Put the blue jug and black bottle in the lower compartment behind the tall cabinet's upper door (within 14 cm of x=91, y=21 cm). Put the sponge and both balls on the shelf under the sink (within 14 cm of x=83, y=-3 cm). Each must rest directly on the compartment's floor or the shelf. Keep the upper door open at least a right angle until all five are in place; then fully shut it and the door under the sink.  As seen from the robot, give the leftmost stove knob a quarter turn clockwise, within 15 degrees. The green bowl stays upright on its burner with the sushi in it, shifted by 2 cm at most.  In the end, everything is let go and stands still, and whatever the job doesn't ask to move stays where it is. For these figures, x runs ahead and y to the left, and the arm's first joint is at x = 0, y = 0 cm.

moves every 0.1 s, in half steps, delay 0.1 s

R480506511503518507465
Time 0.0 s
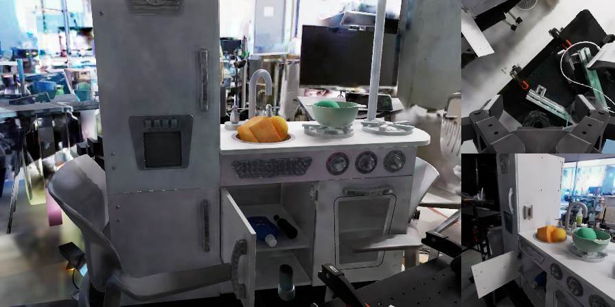C516 R569486393500600498597500476085

R461512524506538513465
R432520541508566522465
R407530554511588530490
R387536565514608537477
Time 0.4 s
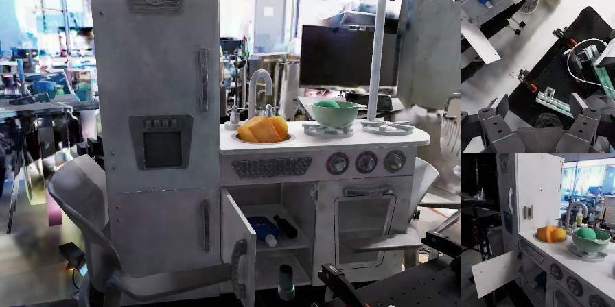C516 R565487396495600501593505463065

R371542574515622541492
R369542576517624544500
R369542574517624544500
R373542573517620544500
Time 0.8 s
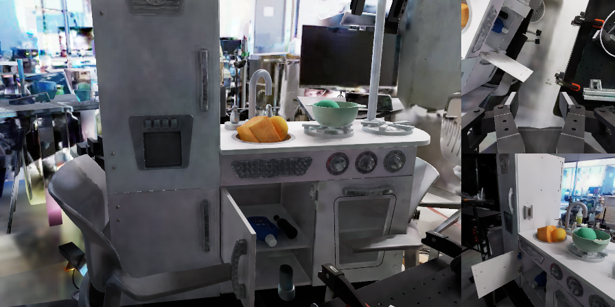C516 R551491405483597514563522426050

R376542571515618543500
R378542572514616547500
R378544572514616549500
R378544572513616555500
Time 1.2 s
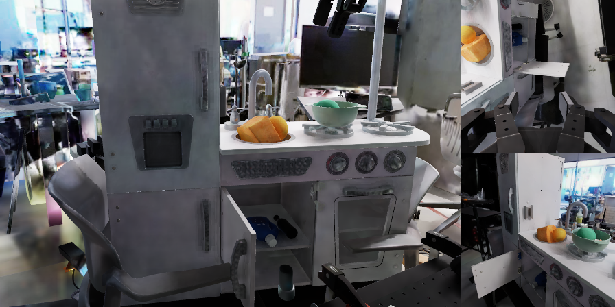C516 R536495415477592532515536408050

R375544573511616561500
R375546573512614567500
R373546573514614572500
R373548575515616574500
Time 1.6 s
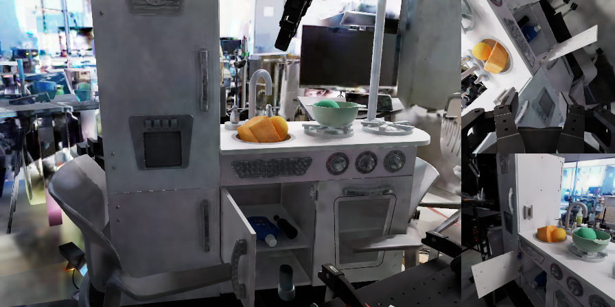C516 R521499424476584549461538416050

R373548575515616576500
R379546572516610572500
R386542569514604568500
R402536562514590559500
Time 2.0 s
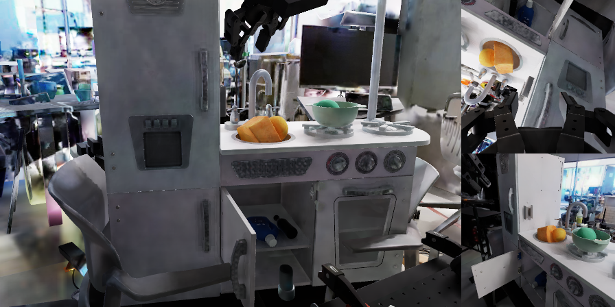C516 R506504434480573566418524448050

R413530554511578551500
R436524541507560538500
R454518530505544527500
R470512519503528517500
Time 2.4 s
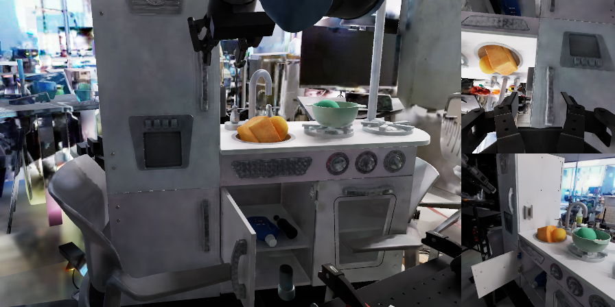C516 R495508441488566575402505480050

R484508511501516508500
R491506504501508504500
R496506501
R498506500
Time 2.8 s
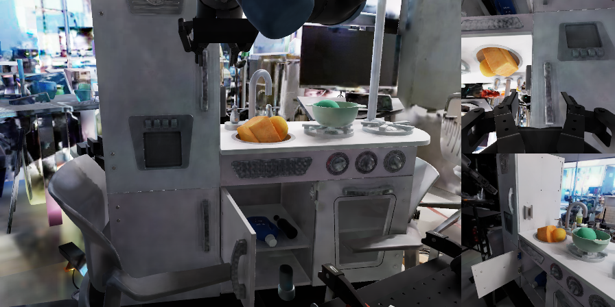C516 R493508442492564576401500489050

R498504500
R500504500
hold
hold
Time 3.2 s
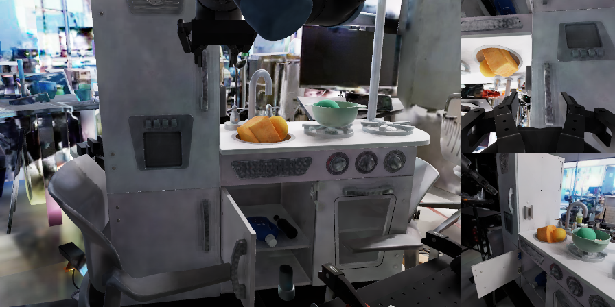C516 R492509442492564576401500489050

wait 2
R501506506508480503500
R500510512515458509500
R503516517526428515500
R504518521537406521500
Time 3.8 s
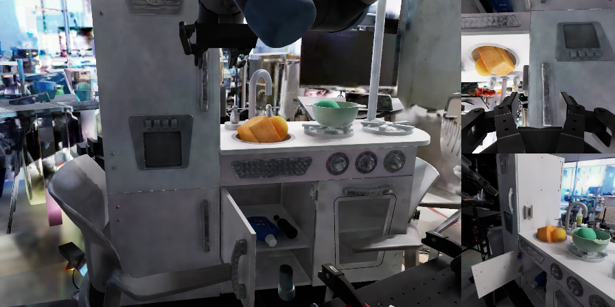C516 R492510443485562577402499482050

R506522523540394525500
R508524526542388528500
R510528526539390529500
R512532526537392529500
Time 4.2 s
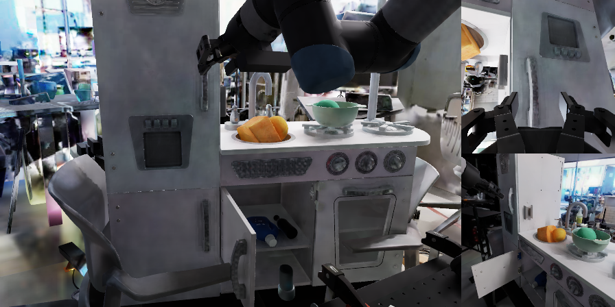C516 R492513447448548571418494444050

R510532524534402526500
R508532524528410523500
R505526519521430518500
R501518518516448513500
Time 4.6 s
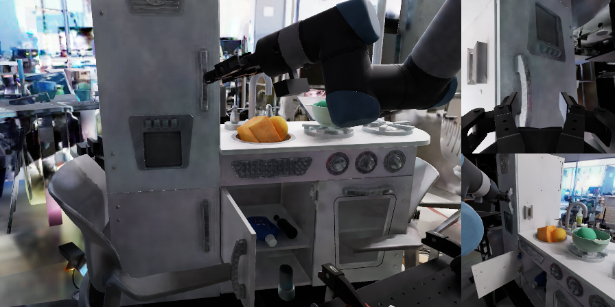C516 R492517451418533548449497414050

R500510512511466508500
R501506508505480505500
R501502506504490503500
hold
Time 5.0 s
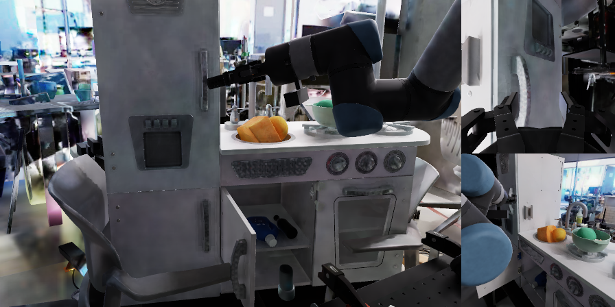C516 R492519452410527534465500406050

hold
hold
hold
hold
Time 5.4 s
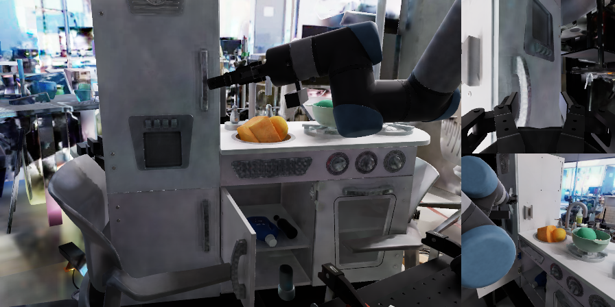C516 R492519452409526533466500406050

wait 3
R482500519
R467498539500498500500
R460498531
R460500517
R464500506
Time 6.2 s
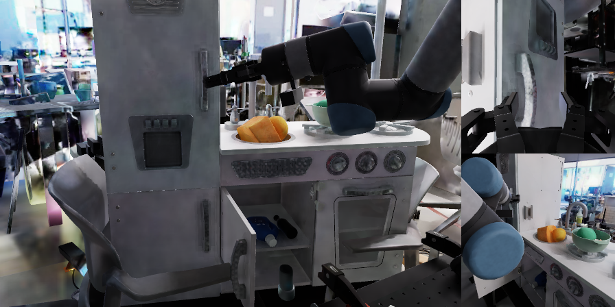C516 R490519456409526533466500406050

R468502498
R476500475498512500500
R482500454500524502500
R484498430500536502500
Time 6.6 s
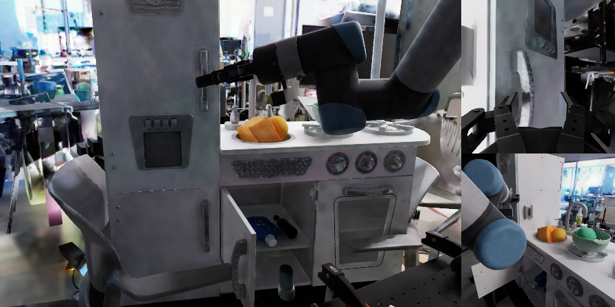C516 R486519456409526533466500406050

R487496412500544502500
R483494403500548502500
R481494401500552502500
R478496417500542500500
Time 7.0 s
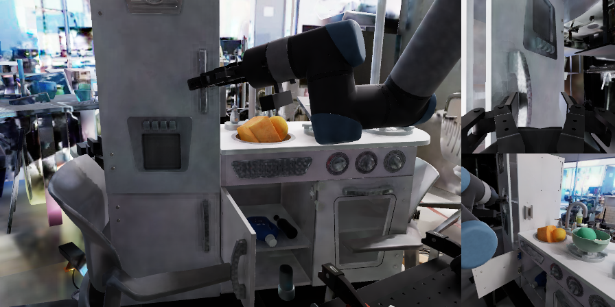C516 R484519447416526548450500413050

R479498435500534500500
R520500445500522500500
R560502448500514500500
R600532453500508500500
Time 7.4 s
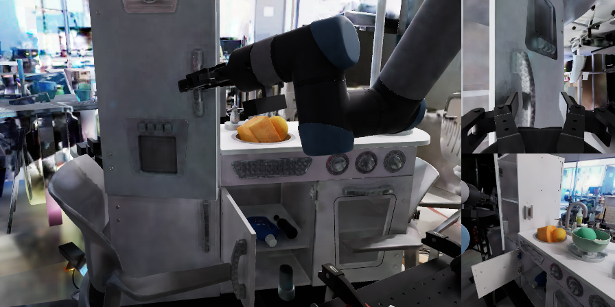C516 R482520438424526560438500422050

R628562456
R617590484500494500500
R599606512500488498500
R571620545498478498500
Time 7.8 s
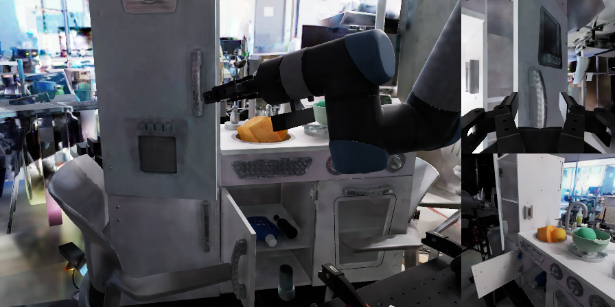C516 R495526434425526561436500423050

R548630572498470498500
R502610569498474498500
R462586562498480498500
R423556545500488500514
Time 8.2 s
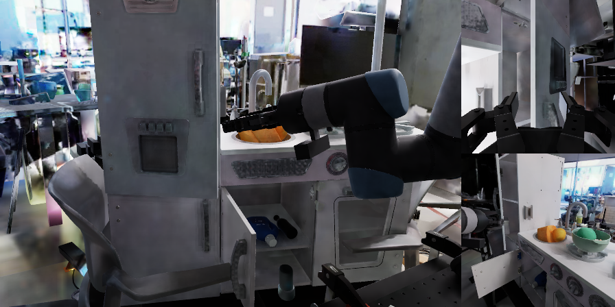C516 R501540441420527553445500417050

R397532532500496500514
R394520524500498500514
R401514519500500500514
R426508485496512497505
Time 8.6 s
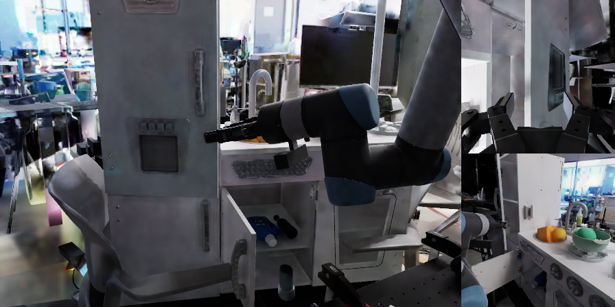C516 R491545446418527551447500415061

R448504450495526493500
R461498412492540490500
R468492383492550488500
R458486358490560486472
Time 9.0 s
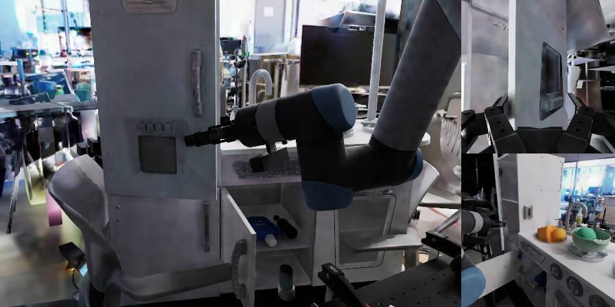C516 R483546442424530557440500420064

R449482343488566486472
R431480341488568488472
R416478345486568487490
R399478358486568489484
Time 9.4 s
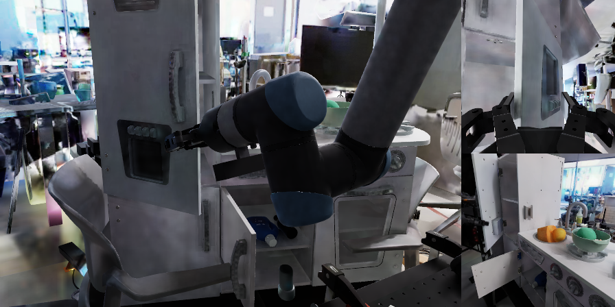C516 R476545425443538573421500438044

R385476370488566490500
R372474388487566492500
R363474400487566494500
R360478418485564495500
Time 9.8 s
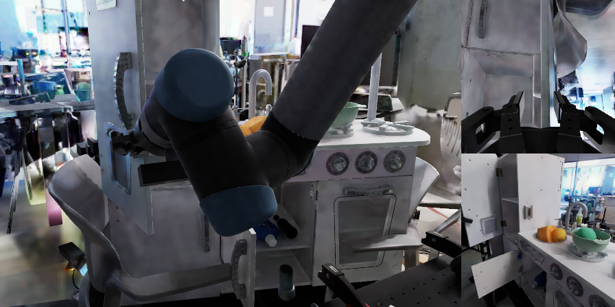C516 R463544410467546582407500463036

R359482434485562495500
R364486451484558497500
R372490465484554497500
R398494480486542500500
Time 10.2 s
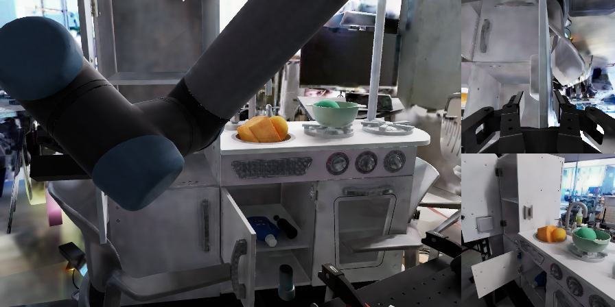C516 R445542403490553584401500488036

R421498490490532500500
R448500495494520501500
R470502497496512499500
R484502497498506500500
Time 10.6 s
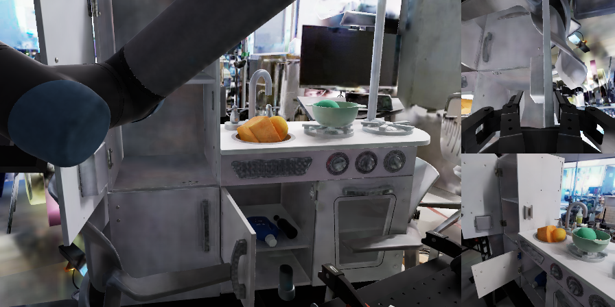C516 R435542401502557582400500503036

R492502497
R496502497
hold
hold
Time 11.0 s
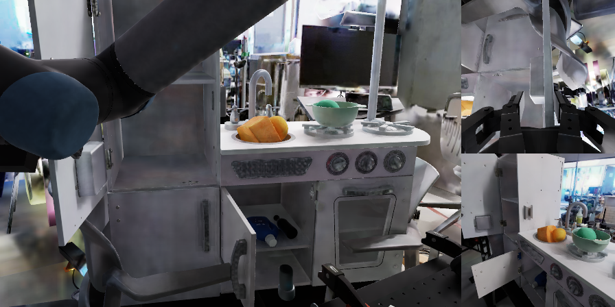C516 R433542401504558582400500505036

hold
hold
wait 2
R504496466488502498514
R506494434474506497514
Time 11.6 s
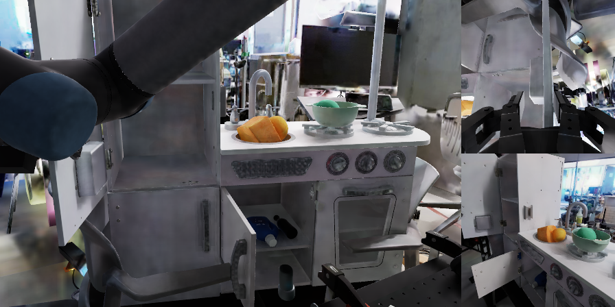C516 R433542400504558582400500505036

R511492392462510495514
R514486362454514496514
R527490383458510497500
R540494414464506500500
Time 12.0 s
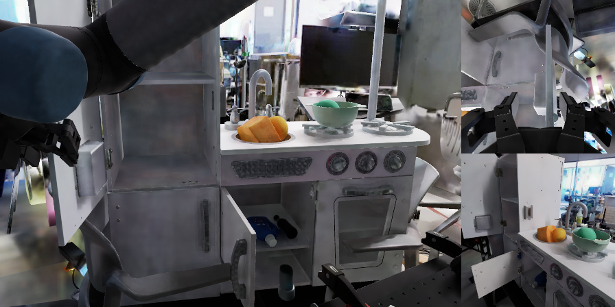C516 R434543390508568573400503508050

R572500472472498499500
R600506518478490500500
R639516563484482501500
R666522595485476503500
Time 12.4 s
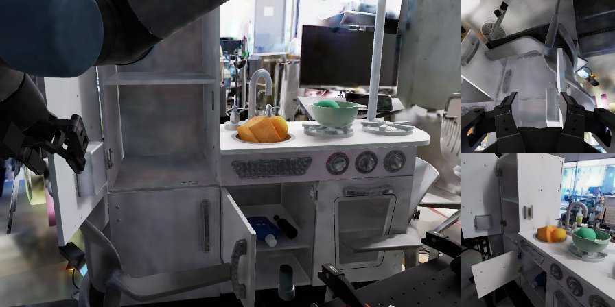C516 R441543384509577564400506507050

R677528615491472506500
R676532627497470508500
R671536634503470509500
R664540637504470509500
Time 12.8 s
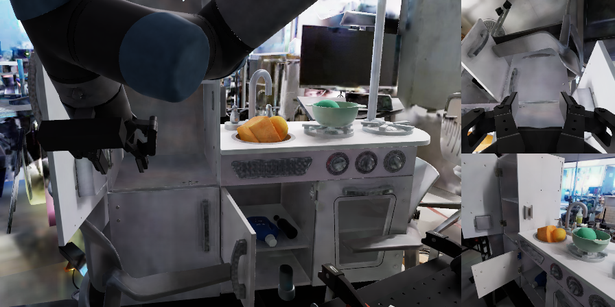C516 R461547397501580560400504496050

R660544638509472508500
R658546638509472506500
R659548636511474506535
R659548636511476504535
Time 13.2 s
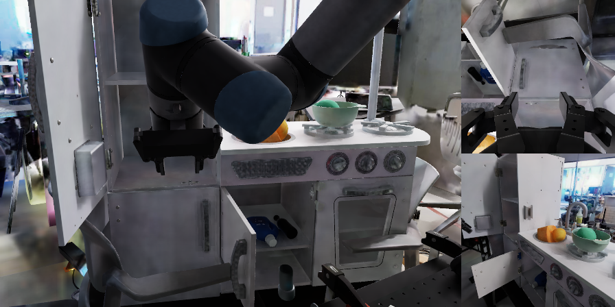C516 R480553414491578562401501484050

R661546632509476504535
R664546631508476503535
R662560628506480503524
R660572628504484503509
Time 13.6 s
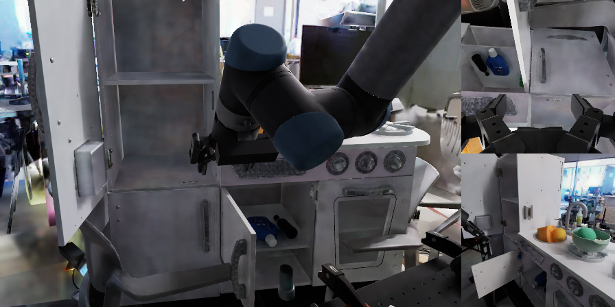C516 R499559431484576563403500475080

R649594624501492504500
R639614620499498504500
R618640613495508503500
R601662605494514501500
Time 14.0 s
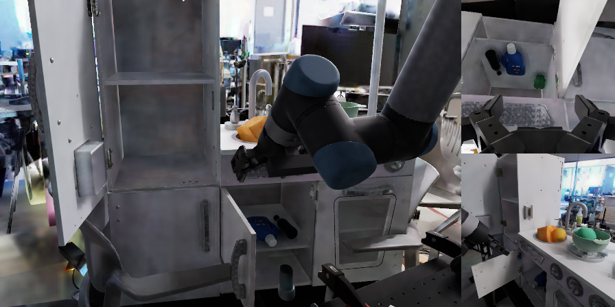C516 R517570446480575563404499470084

R570668606494524501500
R544666607496530499500
R513646608498534498500
R489628606500538498500
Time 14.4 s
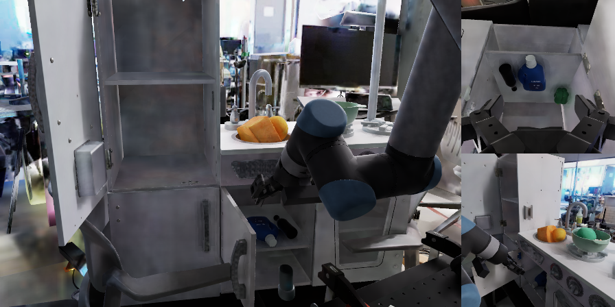C516 R526589459485576563402499479084

R479594586502534498500
R476568567502526498500
R480542541502518498500
R488524524502510498500
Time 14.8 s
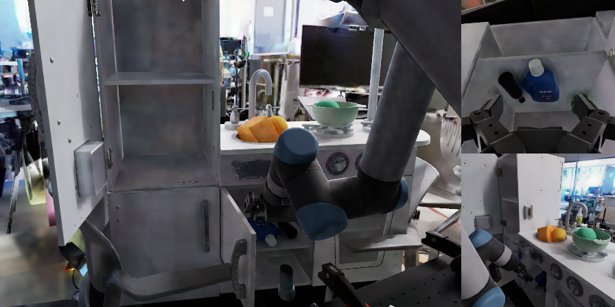C516 R525602470495576565400500492084

R494512513
R497506506
hold
hold
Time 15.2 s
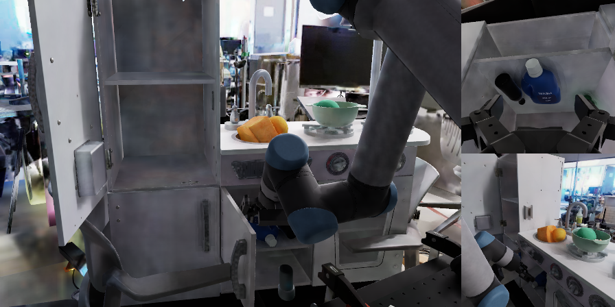C516 R524604473497576565400500496084

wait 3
R495526530508492501500
R489554561516484501500
R486572581522478502500
R483580593526476503500
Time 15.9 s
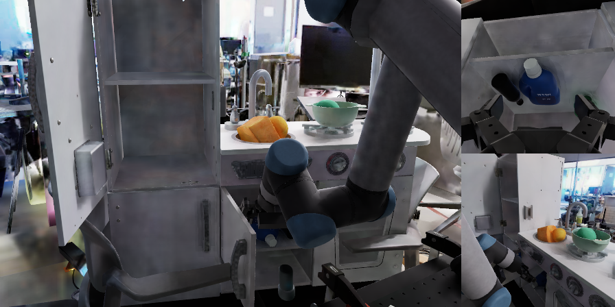C516 R523607476496574567400500493084

R485572583520480502500
R487562573514486502500
R490550557508492501500
R494540548
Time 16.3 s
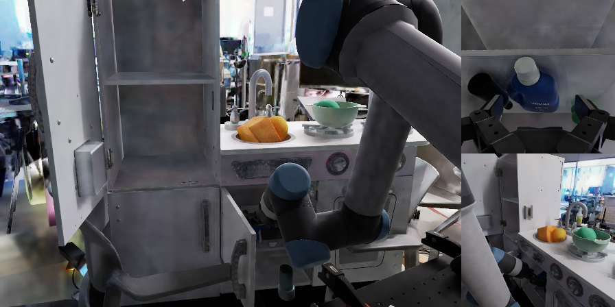C516 R521616486489568573401500485084

R495534542
R495532538
R497524528
R499516518
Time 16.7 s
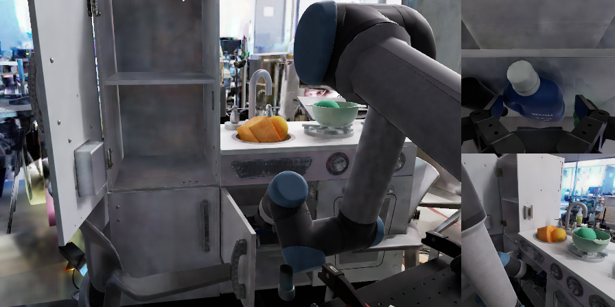C516 R520620491488567573401500484084

R500510510
R501506506
R501504504500500500460
R502502502500500500460
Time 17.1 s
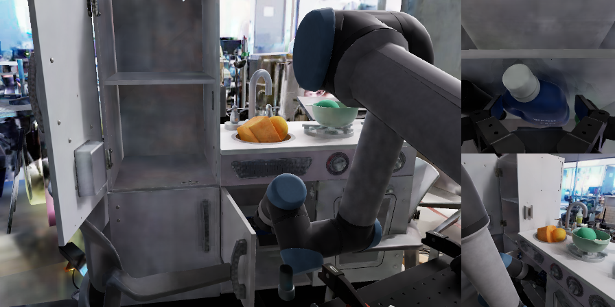C516 R520622492488567573401500484084

R502502502500500500460
hold
R500500500500500500460
R500500500498500500460
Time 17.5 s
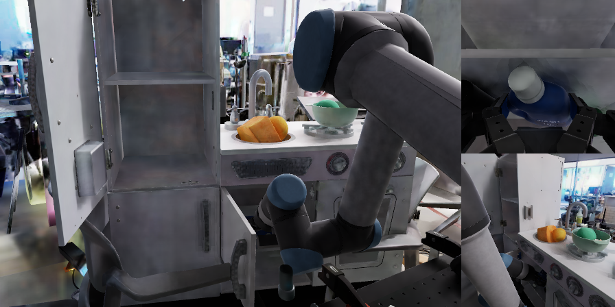C516 R520622493488567574401500484067

R500500498498500500460
R508474469494502497460
R515444440489502494490
R523428405483498493490
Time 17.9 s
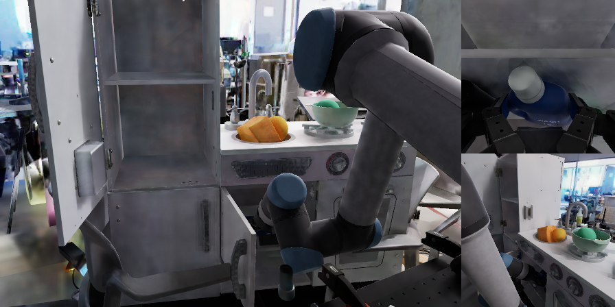C516 R520622492488568573401501484067

R530414379477494492490
R533406362475490493490
R537400350472486495490
R537392348474486499490
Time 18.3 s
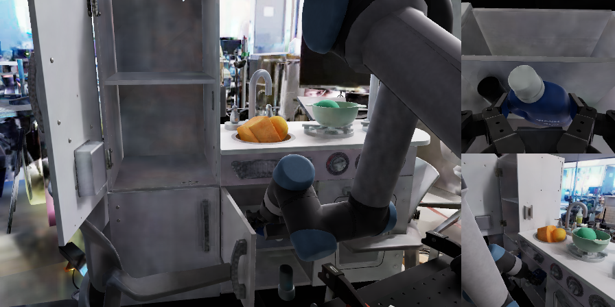C516 R524613479489574566402502482067

R537388348475486502490
R527374350481492503490
R516362355487496506490
R491340366495506505490
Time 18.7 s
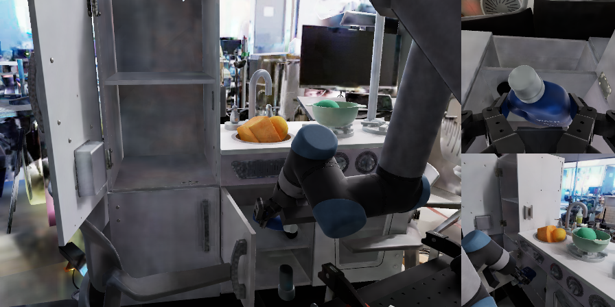C516 R528600461486581557403500477067

R469324379501514506490
R435314395509522506490
R409310409515528505490
R367330427520532504490
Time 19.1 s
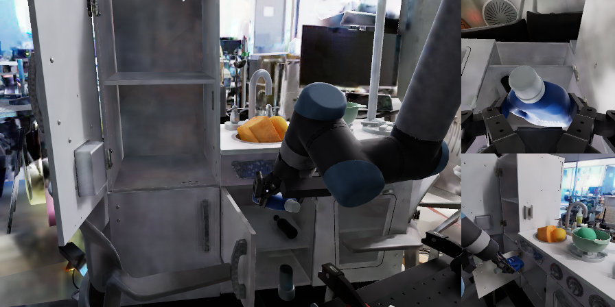C516 R524581447487581557402498481067

R333352444522534502490
R305390467524536500490
R287422488525536498490
R281452512525536496490
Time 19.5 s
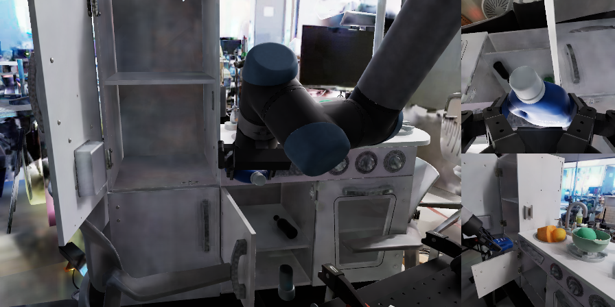C516 R506564440495577564400498495067

R281478532525536496490
R305498577521532496490
R329512616517528497490
R375522652513520498490
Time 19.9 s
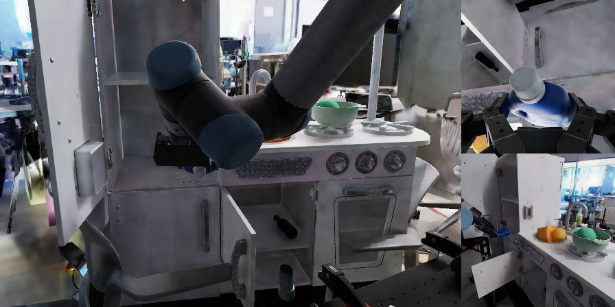C516 R481561444507570571400500510066

R413530678509514497490
R448536690506506499490
R469538694
R482540690
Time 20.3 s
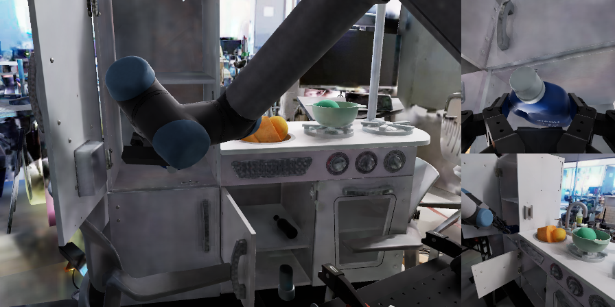C516 R468564464512567573401500516066

R485540684
R493546651
R501552622
R505550586
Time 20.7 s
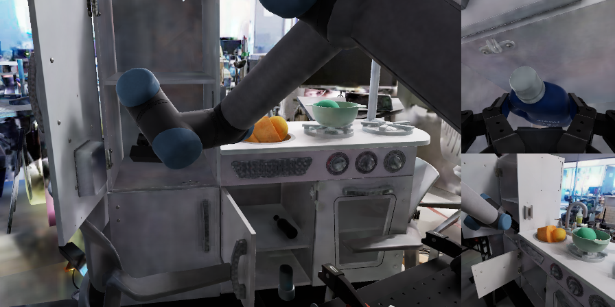C516 R467570486512567573401500516066

R507546562
R505532540
R504518523
R502508513500502500518
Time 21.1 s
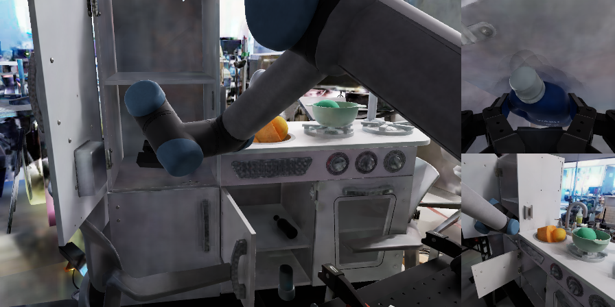C516 R467575495512567573401501516066

R501502506500502500518
R499500504500500500518
R500498502500500500518
R500498502500500500517
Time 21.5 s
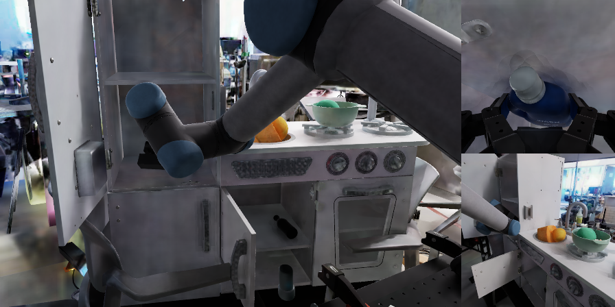C516 R468576496513567573401501516075

hold
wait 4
R490470468500496500500
R479442435500492498500
R487414378496488499500
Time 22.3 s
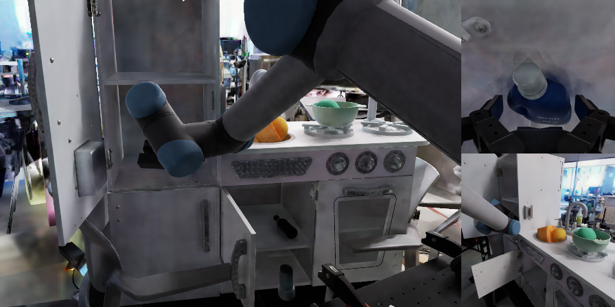C516 R467576495513567573401501516085

R498392329492484499500
R519392302488480500464
R539396292484478501464
R570416303483472503464
